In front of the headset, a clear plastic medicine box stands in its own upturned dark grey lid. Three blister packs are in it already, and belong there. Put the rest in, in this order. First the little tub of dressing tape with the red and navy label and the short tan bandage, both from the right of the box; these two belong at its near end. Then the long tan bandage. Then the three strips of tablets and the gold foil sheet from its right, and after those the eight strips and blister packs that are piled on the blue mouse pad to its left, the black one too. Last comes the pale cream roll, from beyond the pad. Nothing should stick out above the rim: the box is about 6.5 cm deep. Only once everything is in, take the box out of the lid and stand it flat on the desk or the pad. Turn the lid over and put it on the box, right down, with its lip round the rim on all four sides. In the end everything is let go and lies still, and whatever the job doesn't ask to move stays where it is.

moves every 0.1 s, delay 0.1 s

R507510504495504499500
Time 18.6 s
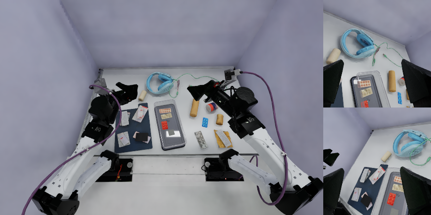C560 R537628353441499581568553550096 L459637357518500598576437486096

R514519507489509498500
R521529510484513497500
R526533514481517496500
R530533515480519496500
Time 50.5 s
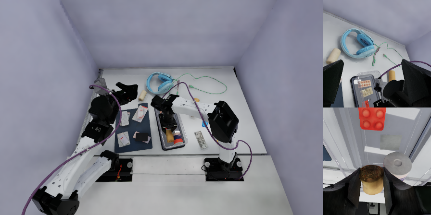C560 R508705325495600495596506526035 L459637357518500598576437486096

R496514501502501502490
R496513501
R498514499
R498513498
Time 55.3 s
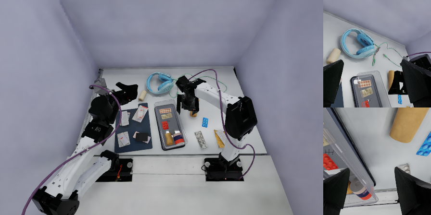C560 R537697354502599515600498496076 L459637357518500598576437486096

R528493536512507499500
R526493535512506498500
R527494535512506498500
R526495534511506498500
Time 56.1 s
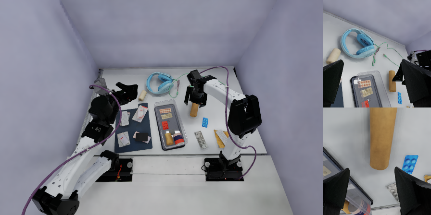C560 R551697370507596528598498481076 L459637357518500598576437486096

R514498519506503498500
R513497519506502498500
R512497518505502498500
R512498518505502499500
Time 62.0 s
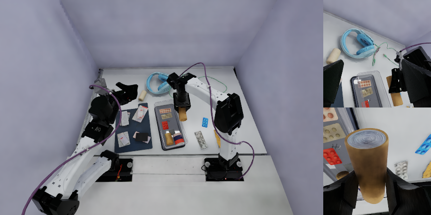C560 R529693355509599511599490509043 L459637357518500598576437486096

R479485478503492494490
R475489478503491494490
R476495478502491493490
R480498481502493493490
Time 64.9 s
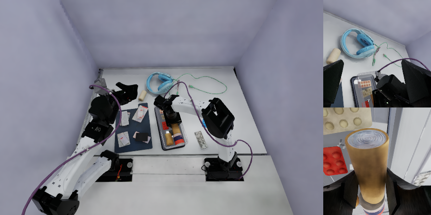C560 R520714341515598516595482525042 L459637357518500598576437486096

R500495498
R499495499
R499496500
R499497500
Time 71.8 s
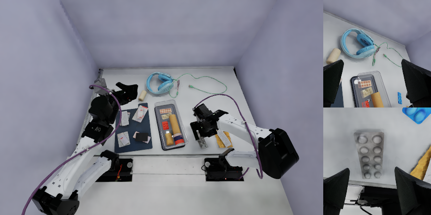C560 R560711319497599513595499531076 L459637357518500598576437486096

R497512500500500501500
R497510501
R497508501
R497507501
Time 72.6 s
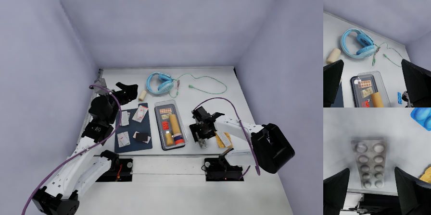C560 R560717318497599512595499531076 L459637357518500598576437486096

R498504501
R498504501
R498504501
R498504500
R498504501
R498504501
R498504501
R498503501500500500483
R498501501500500500483
R499501500500500500474
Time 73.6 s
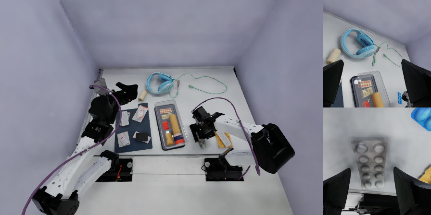C560 R560717319497599512595499532066 L459637357518500598576437486096

R499501499500500500485
R499501499500500500478
R499501499499500500487
R499501499499500500488
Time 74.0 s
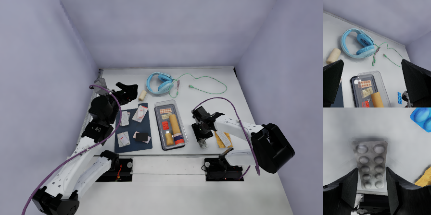C560 R560717319497599512595499532046 L459637357518500598576437486096

R499501499499500500488
R499489499500500500488
R499477499
R499456499
R498438501
R495428502
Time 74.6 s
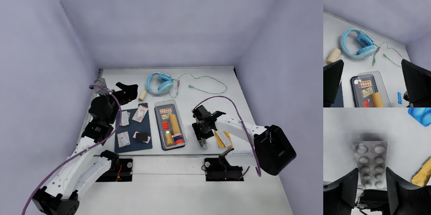C560 R560711319496599513595500532046 L459637357518500598576437486096

R495429498
R486452496495502497490
R475472498494502497490
R466489501493503497490
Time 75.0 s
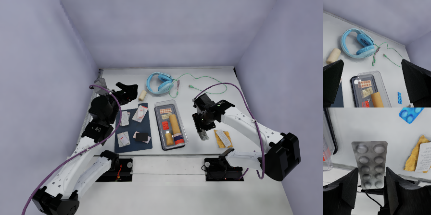C560 R555692324493598517595501532046 L459637357518500598576437486096

R463496507495504498490
R459494513498505500490
R457492516500505501490
R468492512501505501490
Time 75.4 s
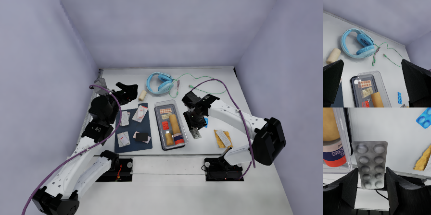C560 R543693326496599510595501532046 L459637357518500598576437486096

R468493512501504501490
R466493513501504501490
R457493518502504502490
R467494512501503501490
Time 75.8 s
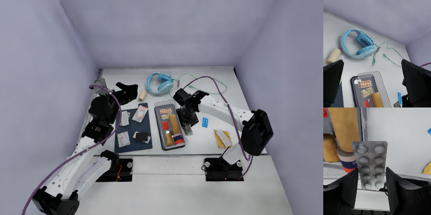C560 R533693331495599510595502530046 L459637357518500598576437486096

R468494511501504501490
R466493512501504501490
R457492517501504501490
R468494510
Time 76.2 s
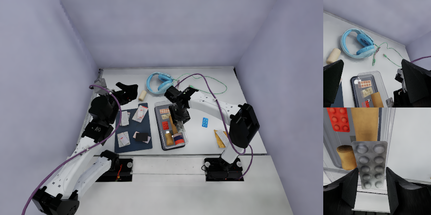C560 R522693336494599511596503528046 L459637357518500598576437486096

R470495508
R470494508500503500490
R464493512
R471504509
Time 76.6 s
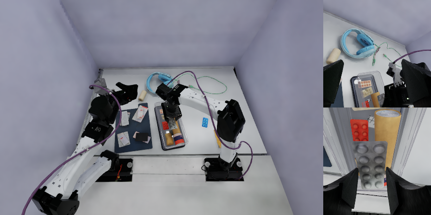C560 R511693340493599511596504527046 L459637357518500598576437486096

R483514503
R495523498499502498490
R497527500
R498522499
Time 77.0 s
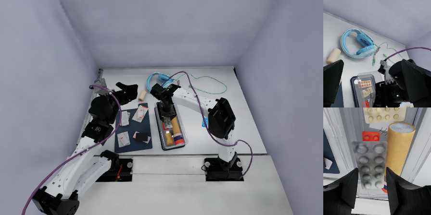C560 R506698342493599510596504526046 L459637357518500598576437486096

R497521500
R496518502
R497518502
R498515501
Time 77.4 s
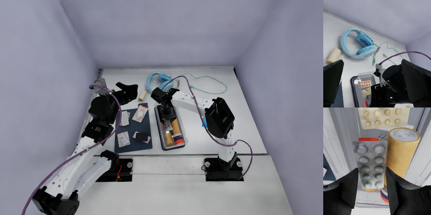C560 R507705342494599510596503526046 L459637357518500598576437486096

R498513501
R497511502
R498510502
R499511501
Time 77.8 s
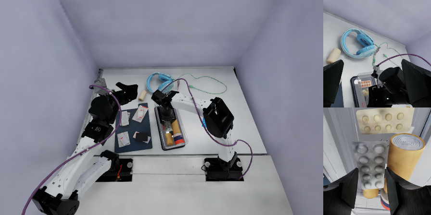C560 R507709342493599510596504526046 L459637357518500598576437486096

R500511500
R499510500
R499508500
R499505500
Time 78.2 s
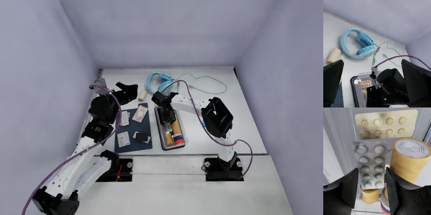C560 R506712342493599511596504526046 L459637357518500598576437486096

R500502499
hold
hold
hold
R502500500500501499514
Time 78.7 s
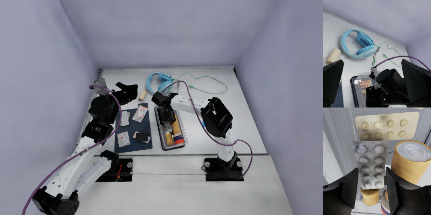C560 R506713342493599511596504526046 L459637357518500598576437486096

R503500501500501499509
R503497501500501499507
R503494500
R502480500
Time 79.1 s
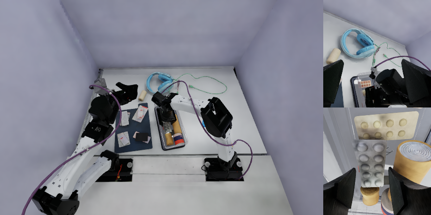C560 R506713342493599511597504526054 L459637357518500598576437486096

R502466499
R502449500
R502435501
R512432501502502501500
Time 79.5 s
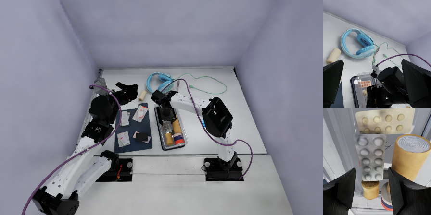C560 R506708342494599510597503525054 L459637357518500598576437486096

R522434500502503500500
R538451499502506499509
R548468503502509499509
R554483504503510498506
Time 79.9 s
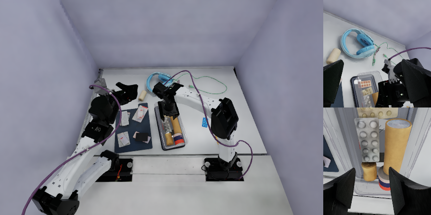C560 R510694343493599511597504522059 L459637357518500598576437486096

R542491502502508498500
R537493505504507499500
R535493507505507501500
R543494508506508501500
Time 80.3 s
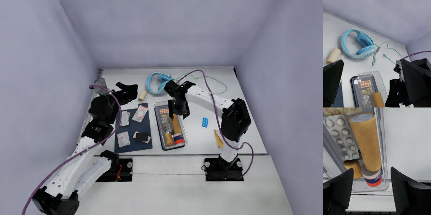C560 R524694343498600510599501512062 L459637357518500598576437486096

R534491510506507501500
R533491512508506501500
R534495511508506501500
R542499508507507500500
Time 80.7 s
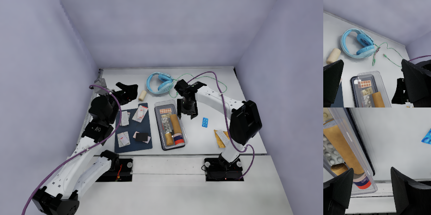C560 R536695344500599511600500502062 L459637357518500598576437486096

R535496509506506500500
R533497512507505500500
R533501512507504500500
R541507510506506499500
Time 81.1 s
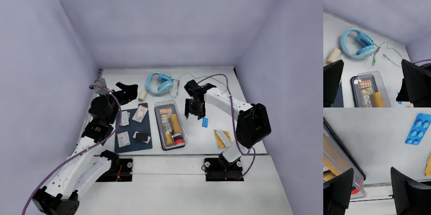C560 R547697345501599513600500493062 L459637357518500598576437486096

R533503509506505499500
R531503511507504499500
R527504511508503500500
R529506510507503500500
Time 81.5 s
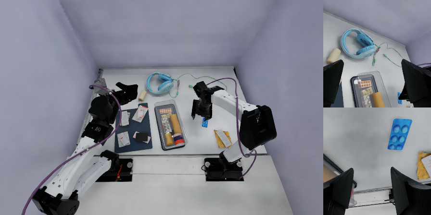C560 R558701346504599513599498485062 L459637357518500598576437486096

R528505511506503499500
R520501511506501499500
R515500511507500499500
R514500509506500499500
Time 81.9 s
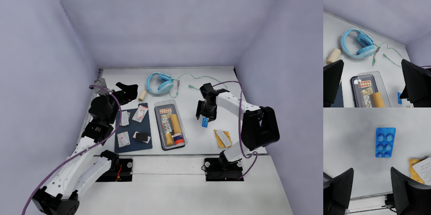C560 R565705347505599515598498479062 L459637357518500598576437486096

R514499507505500499500
R513497508505500499500
R511496508505500499500
R511497507505500499500
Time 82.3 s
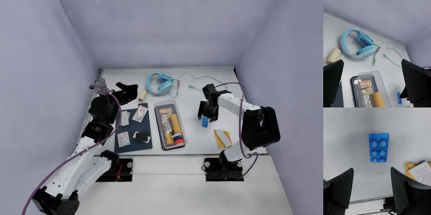C560 R568707348505599515597498477062 L459637357518500598576437486096

R511497506505500499500
R510497506505500499500
R507495506505499499500
R505493507505498499500
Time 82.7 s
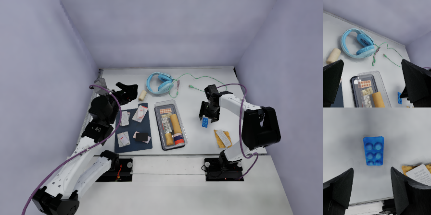C560 R571708348506599516597498476062 L459637357518500598576437486096

R504492506505498499500
R504492505504498499500
R504492505504499499500
R504492505504499499500
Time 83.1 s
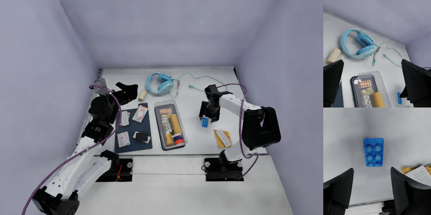C560 R571708348506598516597499476062 L459637357518500598576437486096

R503493504504499499500
R502495503
R501498502
hold
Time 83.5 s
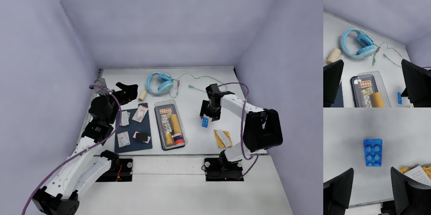C560 R572706350506598520597499477062 L459637357518500598576437486096

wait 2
R500511500495501502500
R501521500490501503500
R501528500490501503500
R498530501492500503500
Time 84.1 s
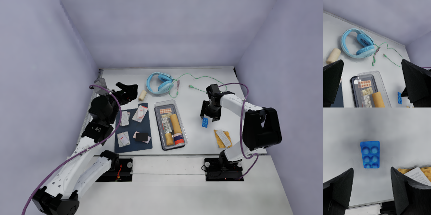C560 R573709349507598516597497476062 L459637357518500598576437486096

R494522504498499504500
R493518505500499504500
R494516501499499504500
R495513500498500503500
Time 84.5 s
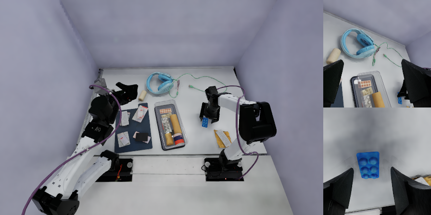C560 R573716350506599513597497476062 L459637357518500598576437486096

R495509499498500503500
R495507498498500503500
R495506498498500503487
R495506498498500503487
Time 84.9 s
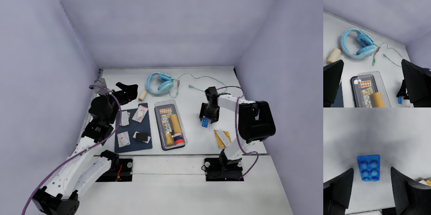C560 R573717350506599513597497476061 L459637357518500598576437486096

R496505498498500502476
R497504496497500501485
R499504496497500501478
R498504496497500501488
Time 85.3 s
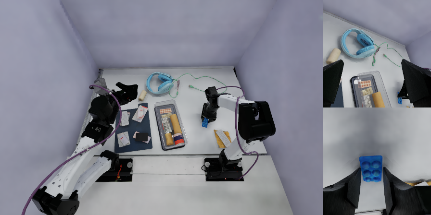C560 R573717351504599514597499477036 L459637357518500598576437486096

R498504496497500501488
R498504496498501501489
R498492496497501501489
R498480496
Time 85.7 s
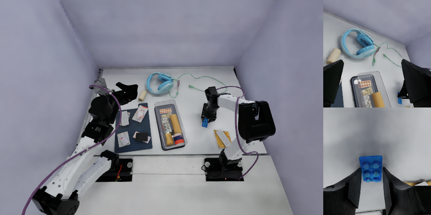C560 R573717351504599514597499477035 L459637357518500598576437486096

R498458496
R497438498
R483428498501498501490
R470427493501495501490
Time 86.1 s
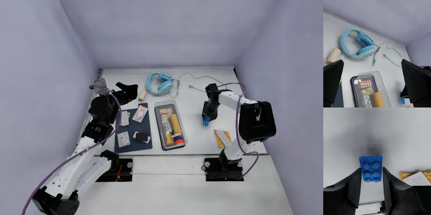C560 R572709351504599512597498477035 L459637357518500598576437486096

R459448485498492501490
R452469480496490500490
R454483480496491500490
R455489483496493500490
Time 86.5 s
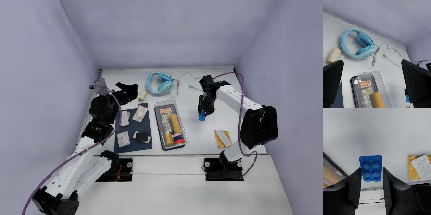C560 R560695351502599514599500487035 L459637357518500598576437486096

R454491489498493500490
R452492492499493501490
R467493493499496500490
R467492494499496500490
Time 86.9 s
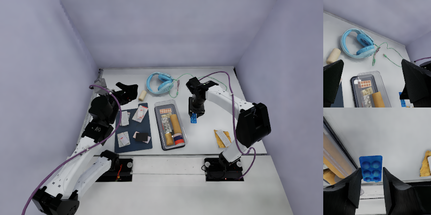C560 R546694347500599512600500498035 L459637357518500598576437486096

R465492494500496500490
R456491493500493501490
R465492493500495501490
R466492493500495500490
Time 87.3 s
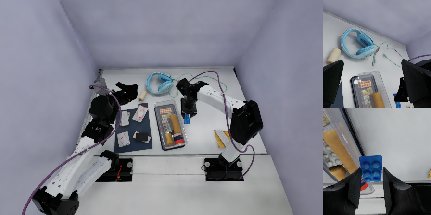C560 R535694346498599512600501505035 L459637357518500598576437486096

R466492494500495500490
R457491493500493500490
R466492492500494500490
R466492491499494500490
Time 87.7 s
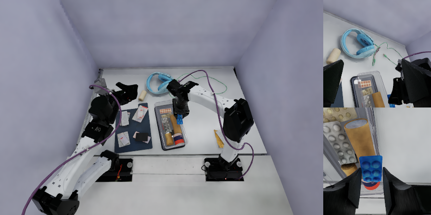C560 R523694345497599513599502513035 L459637357518500598576437486096

R467492492499495500490
R459491493499493500490
R459498490500492500490
R464505487499492500490
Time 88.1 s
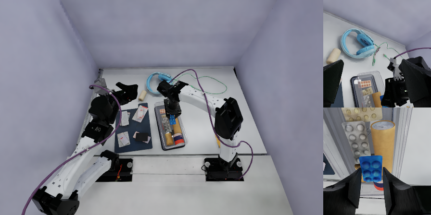C560 R512694345495599513598502520035 L459637357518500598576437486096

R481515490499496499490
R491521496
R495514499
R497516499
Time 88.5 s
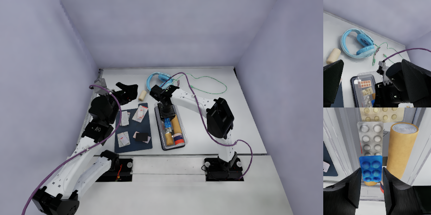C560 R507700342496599511597501526035 L459637357518500598576437486096

R497516500
R497518500
R497514500
R496512500
